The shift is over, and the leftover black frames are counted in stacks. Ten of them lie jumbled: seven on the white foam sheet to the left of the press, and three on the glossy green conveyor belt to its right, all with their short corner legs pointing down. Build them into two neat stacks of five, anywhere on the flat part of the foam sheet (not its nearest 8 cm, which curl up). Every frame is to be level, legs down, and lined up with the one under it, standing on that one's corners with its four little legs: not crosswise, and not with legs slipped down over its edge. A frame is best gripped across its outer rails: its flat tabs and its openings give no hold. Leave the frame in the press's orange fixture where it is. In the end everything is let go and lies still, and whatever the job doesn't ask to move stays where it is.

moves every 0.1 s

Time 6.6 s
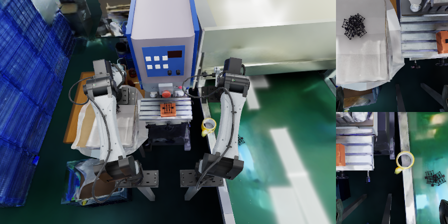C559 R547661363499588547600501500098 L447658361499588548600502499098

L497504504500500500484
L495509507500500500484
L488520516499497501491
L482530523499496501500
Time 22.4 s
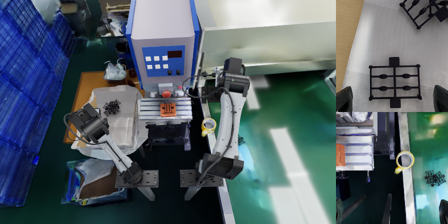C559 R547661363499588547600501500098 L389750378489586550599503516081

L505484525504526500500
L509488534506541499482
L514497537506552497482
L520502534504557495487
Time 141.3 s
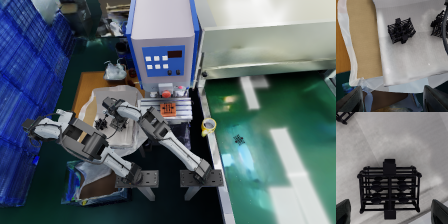C559 R424746376478596516548497588082 L378708348508584553599500484061

R516431481504502505500
R523438470503503505500
R531454454502508504500
R531465443503512504500
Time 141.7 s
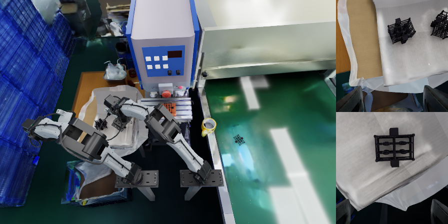C559 R434731366478596517552496585082 L378708348508584553599500484061

R538473440503518504500
R543474445504523506500
R555476463504529507500
R564479478505532507500
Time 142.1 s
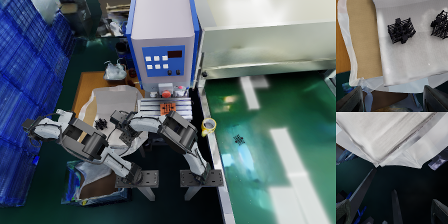C559 R451727345483596521566495575082 L378708348508584553599500484061

R570484492505533507500
R575490501505533506500
R579493509504534505500
R580495511504533504500
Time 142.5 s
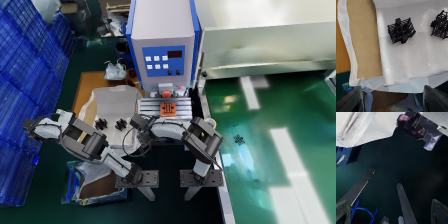C559 R476725343489596527587496549082 L378708348508584553599500484061

R580496509504531503500
R580498506504530503500
R581499505503529502500
R583500503502528501500
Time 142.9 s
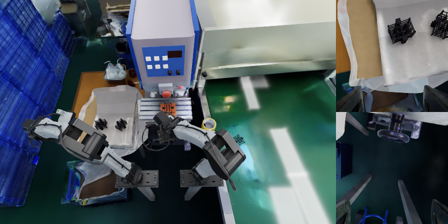C559 R499725346495595531598498522082 L378708348508584553599500484061

R584501502501527500500
R583503499501526500500
R581505496500523500500
R579506495499521500500
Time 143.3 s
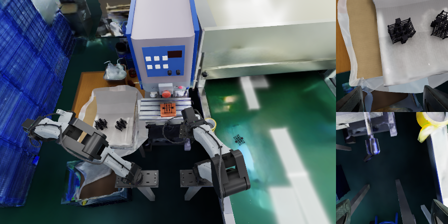C559 R527725348507594533599498485082 L378708348508584553599500484061

R576507497499519500500
R574508499499518501500
R572511504500517501500
R572513510502517501500
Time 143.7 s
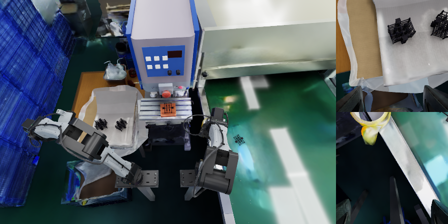C559 R558729346516596523587497452082 L378708348508584553599500484061

R572512520504517500500
R575510530508518498500
R577512536509520497500
R577515536508521496500
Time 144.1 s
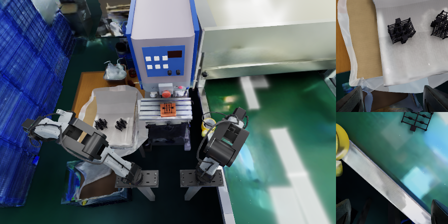C559 R581737350520596517573497432082 L378708348508584553599500484061

R576521535507521496500
R575526532507522496500
R563535525506519496500
R552542519505516496500
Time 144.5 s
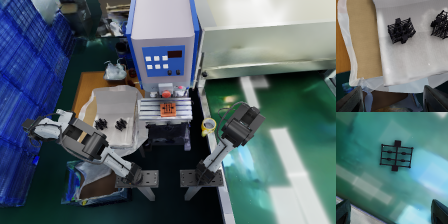C559 R602749359524596515558499418082 L378708348508584553599500484061

R534542513504511496500
R524539510504508496500
R517528508504505495500
R514520508505503495500
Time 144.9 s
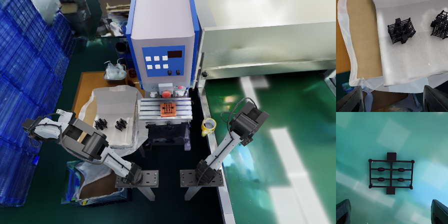C559 R607763360524596513552499415082 L378708348508584553599500484061

R513514507504503495500
R512512506504502496500
R509507504503502497500
R508502503502502497500
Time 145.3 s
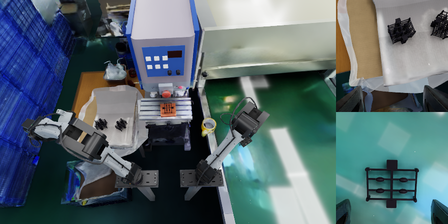C559 R608768361526596515552499414082 L378708348508584553599500484061

R507498503502502497500
R506497502502502498500
R505498501
R505498501
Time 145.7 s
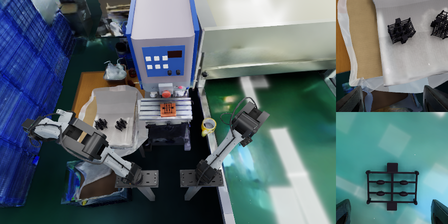C559 R609768362527595515551500414082 L378708348508584553599500484061

R505498501
R504498500
R502499500
hold
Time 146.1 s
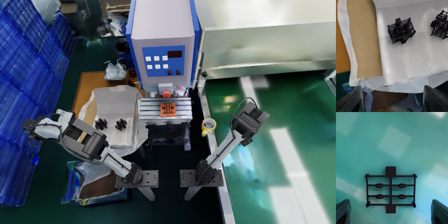C559 R610768362528595516550500413082 L378708348508584553599500484061

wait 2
R500502500
R500504500
R500511500500500499500
R500517499
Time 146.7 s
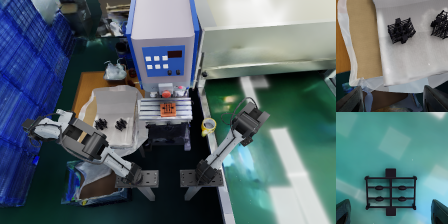C559 R610769362529594516550500413082 L378708348508584553599500484061

R499521499500500498500
R499520499
R500514500
R499511500
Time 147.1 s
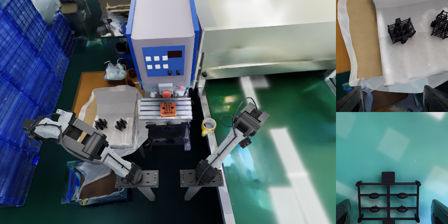C559 R611774362530594516550499413082 L378708348508584553599500484061

R498507500
R497505500
R497504499
R496503499
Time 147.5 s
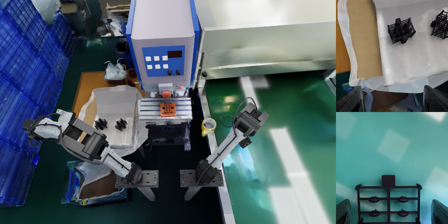C559 R611775362531594517549499413082 L378708348508584553599500484061

R496504498
R496504498
R496504498
R496503498
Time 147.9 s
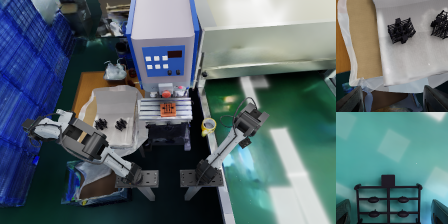C559 R611775362531594517549499413082 L378708348508584553599500484061

R497502498
R498501498
R498501498
R499501498
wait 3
R499500500499500500472
R499500500499500500472
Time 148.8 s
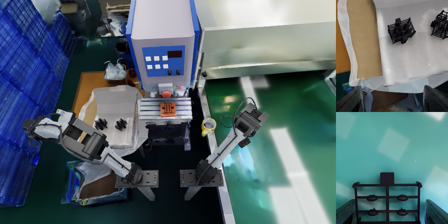C559 R610776362530594516549499413066 L378708348508584553599500484061

R500500500499500500485
R500500500500500500494
R499500500500500500493
R499500500500500500493
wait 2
R503492504502500499504
R507485508503500497490
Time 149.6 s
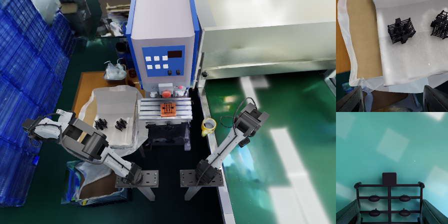C559 R611776361531594516549499413062 L378708348508584553599500484061

R505474506502500498490
R503463504501500499504
R501451502500500500500
R500444501500500500500
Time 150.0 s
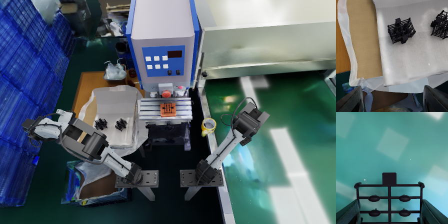C559 R611768362530594515549498413062 L378708348508584553599500484061

R494441499500498501490
R488441496499497501490
R471438491499492501504
R455435487499487501500
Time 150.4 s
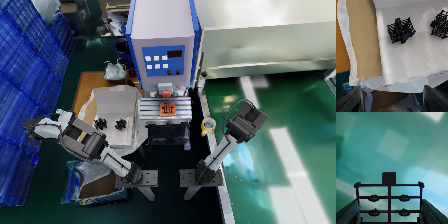C559 R609752361531594516550499413062 L378708348508584553599500484061

R437443482499480501500
R428451481499476501490
R422463479499472502490
R420469479499471502504
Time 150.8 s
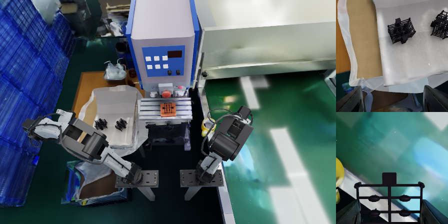C559 R588736355528594521567497426062 L378708348508584553599500484061

R419473481500470502500
R418476483500470502500
R416481485500471502490
R415485485499472503490
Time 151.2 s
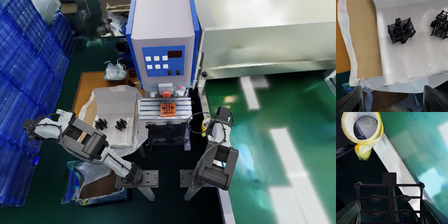C559 R558727350518593531590497457062 L378708348508584553599500484061

R416490486498474503504
R418493487498477502500
R421495488499479501500
R423495490500480501490
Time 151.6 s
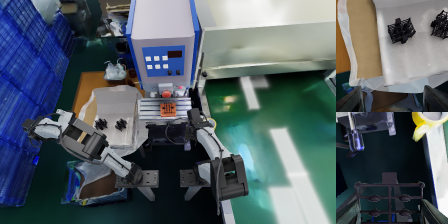C559 R528726346505594533600498491062 L378708348508584553599500484061

R425493495501482501490
R424490501502482501504
R420485507504482502500
R417484508506481504500
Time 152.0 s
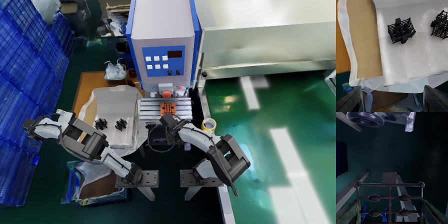C559 R503726343498596529598496519062 L378708348508584553599500484061

R414484508506480505490
R413485507505478505490
R412485507504477505504
R411485506504476505500
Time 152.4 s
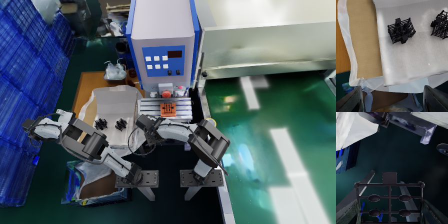C559 R477725343490595529591496542062 L378708348508584553599500484061

R410487508503474505500
R410488510502472505490
R413492521501471505490
R417495529501469504504
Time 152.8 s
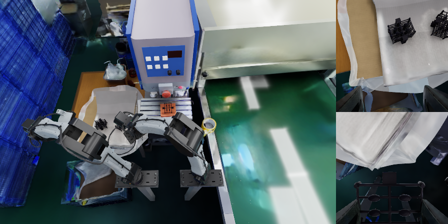C559 R453725347482594528579497561062 L378708348508584553599500484061

R427500541500470503500
R437503550500470502500
R451508555499475501500
R460511556499479501500
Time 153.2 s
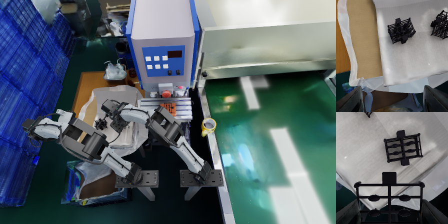C559 R429729366473594523560498580062 L378708348508584553599500484061

R470516541499483500500
R476520528498487500500
R487522512497490499490
R492521505497493500490
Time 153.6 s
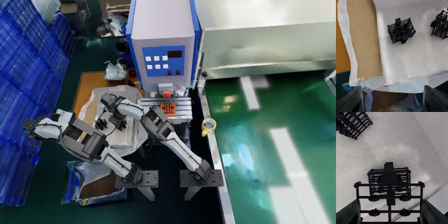C559 R422738377473594520552497585062 L378708348508584553599500484061

R496520499498495501504
R495519500499496502500
R494513501499497503500
R494509501499497503490
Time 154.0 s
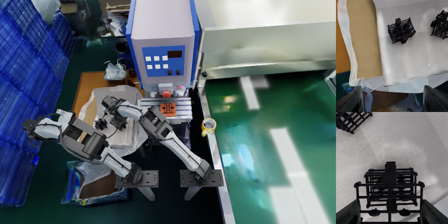C559 R422744376474595518551497586062 L378708348508584553599500484061

R495504500499497503490
R495500500499497503504
R495499500499498503500
R496499500499498503500
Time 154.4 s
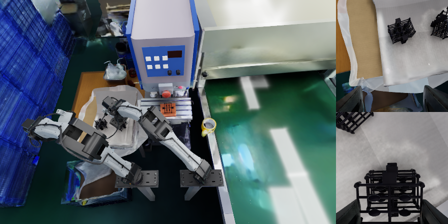C559 R422745376473595518550498587062 L378708348508584553599500484061

R497499500499498502490
R498499501
R500499501500499501504
hold
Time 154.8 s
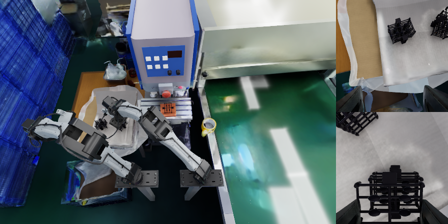C559 R421745376471594517548499588062 L378708348508584553599500484061

hold
R501499501500501500490
hold
R500499500500501500504
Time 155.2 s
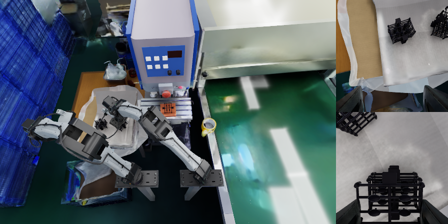C559 R421745376471594517548499588062 L378708348508584553599500484061

hold
R500500500
R501501501500500500490
R501504502
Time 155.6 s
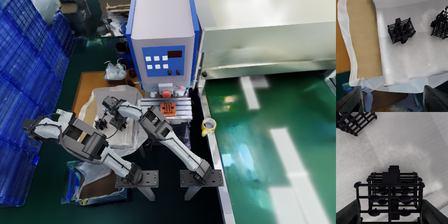C559 R421745376471594517548499588062 L378708348508584553599500484061

R502507502499500499504
R503508502
R502509502
R501508501499500500490
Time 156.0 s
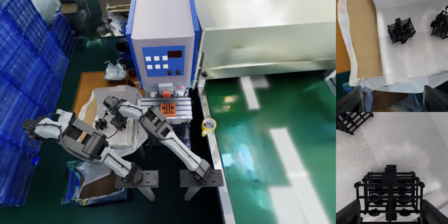C559 R422746377471594516549500587062 L378708348508584553599500484061

R500506500
R499504500500499500504
R500504500
R500504499
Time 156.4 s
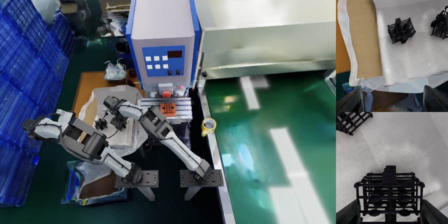C559 R422746377471594517549500587062 L378708348508584553599500484061

R500504499499499499490
R500504499
R500503500499500500504
hold
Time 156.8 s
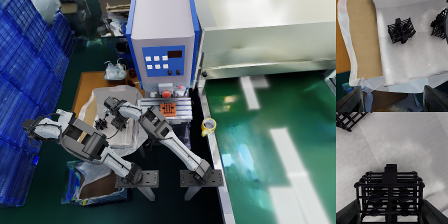C559 R422748377472595515548500588062 L378708348508584553599500484061

R499496501
R499496501501500501490
R499496501
R499497501501500500504
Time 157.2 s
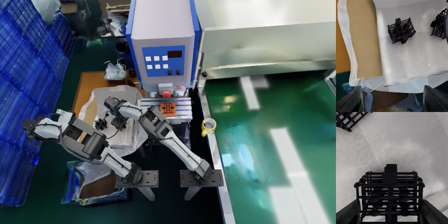C559 R422748377472595515548500587062 L378708348508584553599500484061

R499497501
R499497501
R499497501501500500490
R499497501
